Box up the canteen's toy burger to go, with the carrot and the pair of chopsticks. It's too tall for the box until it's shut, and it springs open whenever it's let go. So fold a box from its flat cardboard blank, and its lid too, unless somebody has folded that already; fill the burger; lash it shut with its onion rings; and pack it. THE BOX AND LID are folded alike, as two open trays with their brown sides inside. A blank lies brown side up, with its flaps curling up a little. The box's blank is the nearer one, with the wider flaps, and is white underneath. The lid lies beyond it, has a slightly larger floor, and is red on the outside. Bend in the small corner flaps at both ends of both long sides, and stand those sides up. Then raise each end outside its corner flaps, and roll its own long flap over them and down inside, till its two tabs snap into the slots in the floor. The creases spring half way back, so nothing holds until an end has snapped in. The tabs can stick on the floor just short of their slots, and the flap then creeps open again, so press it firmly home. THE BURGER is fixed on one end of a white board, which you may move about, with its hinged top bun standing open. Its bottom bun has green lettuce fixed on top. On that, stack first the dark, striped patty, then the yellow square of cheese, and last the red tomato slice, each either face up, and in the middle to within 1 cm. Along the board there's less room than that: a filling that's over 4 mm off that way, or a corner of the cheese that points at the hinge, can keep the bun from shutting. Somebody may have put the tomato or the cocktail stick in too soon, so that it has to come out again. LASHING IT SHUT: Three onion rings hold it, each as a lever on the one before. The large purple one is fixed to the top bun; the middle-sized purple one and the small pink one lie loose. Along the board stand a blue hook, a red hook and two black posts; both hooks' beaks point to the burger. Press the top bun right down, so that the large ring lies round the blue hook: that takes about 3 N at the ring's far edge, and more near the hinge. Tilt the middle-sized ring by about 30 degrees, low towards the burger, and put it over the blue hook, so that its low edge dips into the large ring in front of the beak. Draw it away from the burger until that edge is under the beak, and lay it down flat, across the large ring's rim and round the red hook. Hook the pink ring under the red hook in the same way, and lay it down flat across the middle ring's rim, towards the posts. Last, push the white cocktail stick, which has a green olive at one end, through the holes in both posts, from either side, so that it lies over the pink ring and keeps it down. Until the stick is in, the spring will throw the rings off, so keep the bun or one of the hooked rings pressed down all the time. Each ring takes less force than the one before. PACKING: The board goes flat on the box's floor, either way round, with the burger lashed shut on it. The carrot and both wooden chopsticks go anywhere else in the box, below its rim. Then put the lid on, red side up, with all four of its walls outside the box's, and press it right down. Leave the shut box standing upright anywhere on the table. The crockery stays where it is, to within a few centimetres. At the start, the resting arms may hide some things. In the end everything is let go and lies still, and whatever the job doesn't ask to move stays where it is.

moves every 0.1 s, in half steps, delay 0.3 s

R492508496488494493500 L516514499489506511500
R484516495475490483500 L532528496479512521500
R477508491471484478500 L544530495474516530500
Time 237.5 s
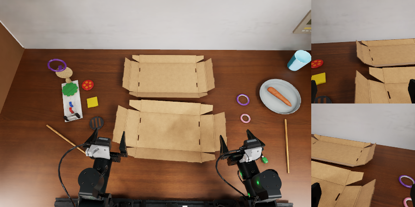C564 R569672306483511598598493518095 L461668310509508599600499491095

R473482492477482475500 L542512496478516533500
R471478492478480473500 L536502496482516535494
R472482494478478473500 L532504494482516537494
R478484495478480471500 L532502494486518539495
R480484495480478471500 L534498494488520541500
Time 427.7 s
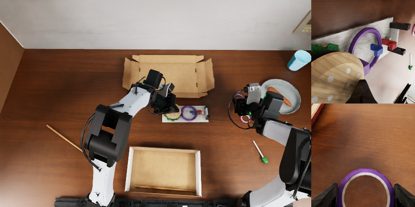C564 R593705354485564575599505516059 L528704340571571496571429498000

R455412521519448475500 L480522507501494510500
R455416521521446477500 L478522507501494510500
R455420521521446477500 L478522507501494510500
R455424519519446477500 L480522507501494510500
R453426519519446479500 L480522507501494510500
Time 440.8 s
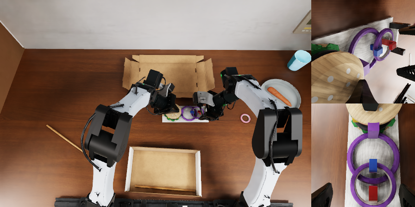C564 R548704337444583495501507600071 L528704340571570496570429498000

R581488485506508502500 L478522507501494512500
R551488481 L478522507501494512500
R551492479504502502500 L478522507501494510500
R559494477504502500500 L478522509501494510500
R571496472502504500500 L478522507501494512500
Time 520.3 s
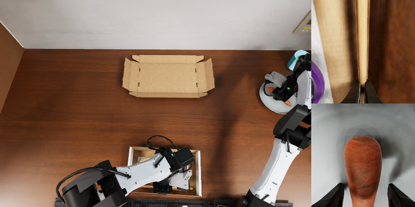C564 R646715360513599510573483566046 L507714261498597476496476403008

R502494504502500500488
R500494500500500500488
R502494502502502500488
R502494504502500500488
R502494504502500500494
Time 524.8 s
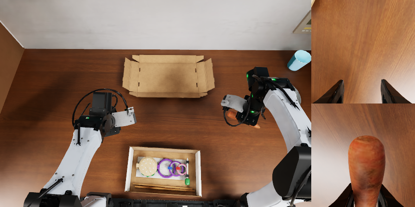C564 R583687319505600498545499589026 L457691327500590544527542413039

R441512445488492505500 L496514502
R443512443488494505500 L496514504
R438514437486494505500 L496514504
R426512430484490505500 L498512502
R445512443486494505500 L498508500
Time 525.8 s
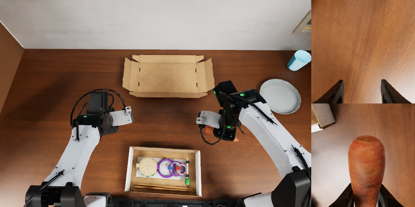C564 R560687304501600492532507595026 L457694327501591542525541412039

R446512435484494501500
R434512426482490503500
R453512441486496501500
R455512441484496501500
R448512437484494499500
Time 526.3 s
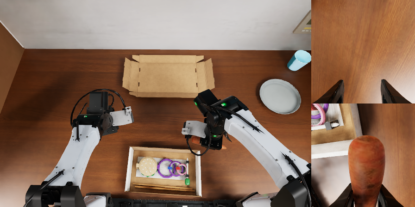C564 R547686296500599488523511597026 L457694327501591542525541412039

R436512430484492501500
R453512445486496501500
R453512449484496499500
R445512447484494499500
R428512440484490499500
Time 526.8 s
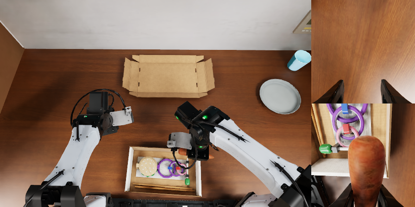C564 R535686286499599484515516598026 L457694327501591542525541412039

R445512455486496499500
R445518457488498499500
R441524453490500499500
R433528446490498499500
R448526461490500499500
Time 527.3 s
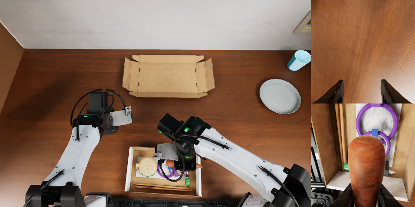C564 R524686277499598479508521597026 L457694327501591542525541412039

R458526468492504496500
R462528472494504496500
R460530470494504496500
R466528474494504496500
R473526478494504496500
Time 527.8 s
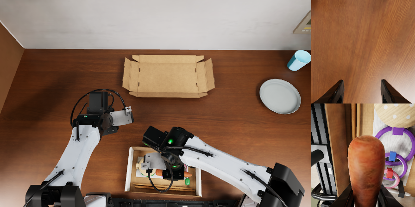C564 R515689270499597477506523597026 L457694327501591542525541412039

R477524479494502496500
R477522481494502496500
R479522483
R479522483
R479522483
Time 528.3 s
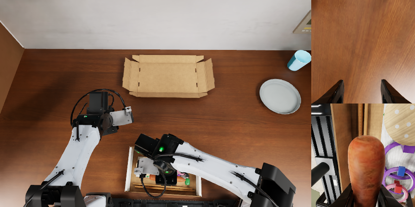C564 R510692266499597476507524597026 L457694327501591542525541412039

R483520485
R487518487
R491516490
R491514490
R491514490
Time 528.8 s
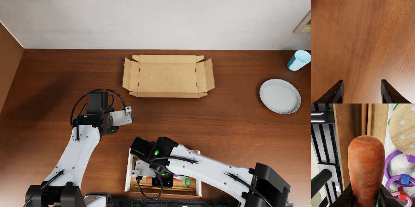C564 R507693265499597476508524597026 L457694327501591542525541412039

R491514490
R496512492
R498508494
R498504498
hold
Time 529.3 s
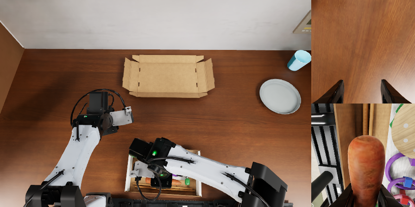C564 R506694264500597475508525596026 L457694327501591542525541412039

hold
hold
hold
hold
R504526496
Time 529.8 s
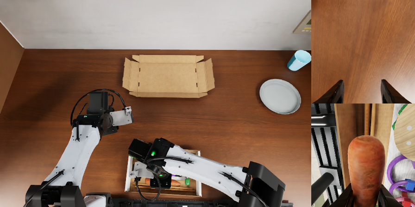C564 R506695263500596474508526596026 L457694327501591542525541412039

R508548494
R519550487
R533556482495500490500
R527552484498500492500
R529550484498500492500
R529544482495500490500
R527536486495500490500
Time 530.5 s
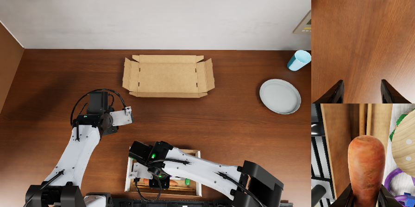C564 R504702264496597476507524597026 L457694327501591542525541412039

R525532487498500492500
R523530487498500492500
R525530487498500492500
R523530489498500492500
R525532489496500492500
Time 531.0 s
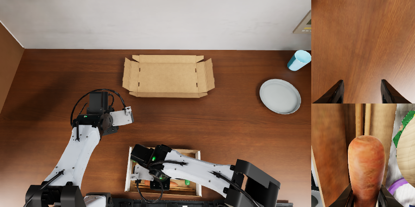C564 R505708262497597476507525597026 L457694327501591542525541412039

R525526489496500492500
R525520489498500492500
R524516491498500492500
R524514491498500492500
R524514491498500492500
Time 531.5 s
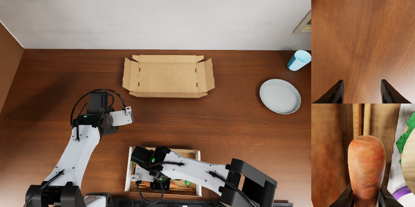C564 R505711262497597475507525597026 L457694327501591542525541412039

R524514491498500492500
R520510493498500494500
R512506495
R506502498
hold
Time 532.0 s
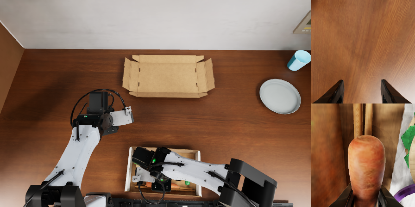C564 R507712261499597474507526596026 L457694327501591542525541412039

hold
hold
R502500500500500500514
R502500500500500500508
hold
hold
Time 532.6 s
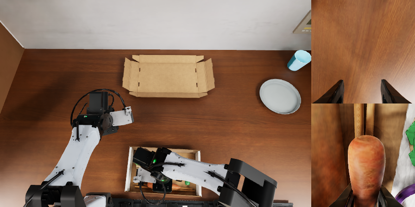C564 R508712261500597474507526596030 L457694327501591542525541412039

hold
hold
hold
R500470504
R500440508
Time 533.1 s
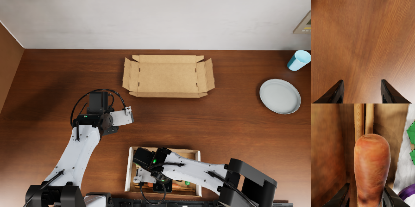C564 R508712261500597474508526596034 L457694327501591542525541412039

R491412515
R469414526507500516500
R466408530509500518500
R477404525507500514500
R479408525507498514500
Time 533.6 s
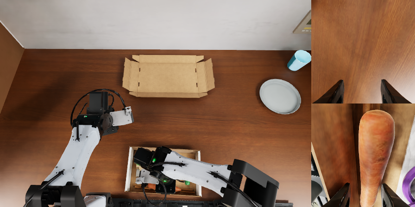C564 R511705260505596472509528596034 L457694327501591542525541412039

R488426535509500516500 L517500525506504504500
R502444538511500515500 L537500548515510509500
R514456539511502511500 L550502561517512513500
R535464546513502509511 L556498561519510513500
R557476551514502507511 L556492563521508511500
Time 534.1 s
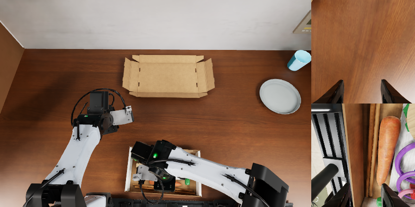C564 R511694262504596472510528596034 L459695331501589546522544413039

R577486554514502503506 L558486567525506511500
R581492553514500501509 L560484565527506508505
R579494556514498501509 L563486558525504509505
R581496553516498501500 L565488554524504507500
R558494541514496503500 L546486541518500505500
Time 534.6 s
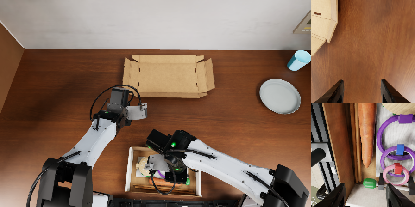C564 R520691269500597475514524596046 L470697341499583555510555417040

R558492541514494501509 L548486537518500503500
R565494546514496501509 L558486541522500501500
R577496552514498501500 L575490544524504501500
R559496543514496501500 L556490531518502501500
R558496541514494501509 L550490527518500501500
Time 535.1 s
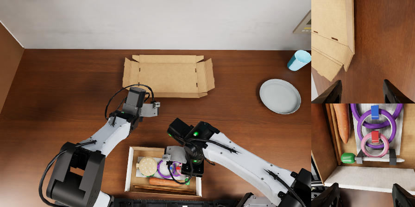C564 R535692277500598479518520596061 L483699350500574567502567426044

R567496544514496501509 L554488529520500499500
R581496549516498499500 L566496526520502499500
R560494541514496499500 L551496521514500497500
R560496539514494497509 L533496520512498497500
R569496542514494497509 L522496527512496495500
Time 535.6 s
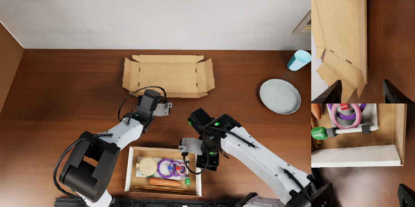C564 R547692283499599483522516596069 L494700353502567574498574433044

R581496549514496497500 L524502527510496495500
R562494539512494497500 L521502519506498498500
R562496537512494497508 L519502521506498496500
R570496540512496497508 L515502525508498496500
R579498546514498497500 L513508525506498496500
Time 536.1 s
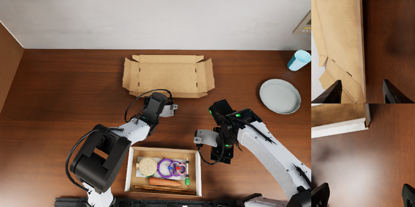C564 R562693292499599489526511596078 L499705355502564577497577436044

R562498537510494495500 L511504521
R554498531508494496509 L511492519504498496500
R550498531508494496509 L511482521506498496500
R548496533508496496505 L511480519508498496500
R542494532508496496500 L509482518506498496500
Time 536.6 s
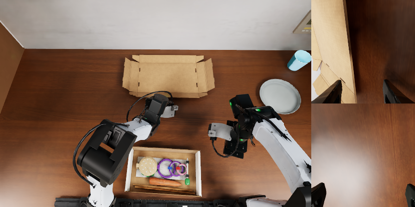C564 R573694298499600494527506596089 L499709357502564577497577436044

R536492532508496496500 L509484516506498496500
R532490532510496495500 L507486516504498496500
R530488532510496495500 L507488512
R528486534510498495500 L504492508
R528486534510498495500
